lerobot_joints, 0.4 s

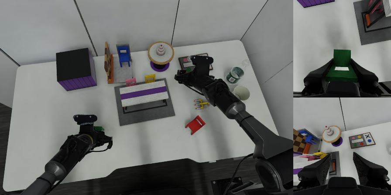R joints 14 101 -68 -11 18 30, 466 -196 172, 70 13 -70, -3 -98 -21, 62. L joints -27 85 -40 15 31 -29, 272 203 78, 33 -3 -94, -14 -99 -1, 46. Camera 109 12 860, 36 -4 -93, -12 -99 0
{"right_j1.pos": 14.4, "right_j2.pos": 100.7, "right_j3.pos": -68.4, "right_j4.pos": -11.2, "right_j5.pos": 17.9, "right_j6.pos": 30.1, "right_grip.pos": 63, "left_j1.pos": -26.5, "left_j2.pos": 85.1, "left_j3.pos": -39.7, "left_j4.pos": 14.8, "left_j5.pos": 31.1, "left_j6.pos": -28.8, "left_grip.pos": 46}

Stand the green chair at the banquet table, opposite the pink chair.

{"right_j1.pos": 14.4, "right_j2.pos": 100.7, "right_j3.pos": -68.4, "right_j4.pos": -11.2, "right_j5.pos": 17.9, "right_j6.pos": 30.1, "right_grip.pos": 63, "left_j1.pos": -26.6, "left_j2.pos": 84.4, "left_j3.pos": -40.3, "left_j4.pos": 13.8, "left_j5.pos": 31.6, "left_j6.pos": -28.1, "left_grip.pos": 39}
